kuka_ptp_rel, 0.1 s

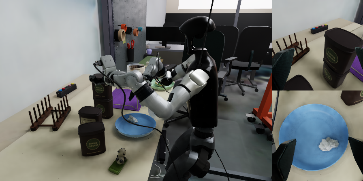R joints -62 -12 24 -15 58 92 -3, 257 94 120, 21 71 -67, 94 -33 -5, 76. L joints -46 56 13 -3 -47 54 -32, 396 186 258, 81 -56 -19, -57 -82 2, 85. Camera -10 859 506, 31 -87 -38, -94 -34 0

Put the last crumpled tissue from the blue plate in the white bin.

R: PTP_REL {A1 0.10, A2 0.13, A3 1.08, A4 0.94, A5 -0.74, A6 -0.35, A7 -0.32}
R: GRIP(76.4)
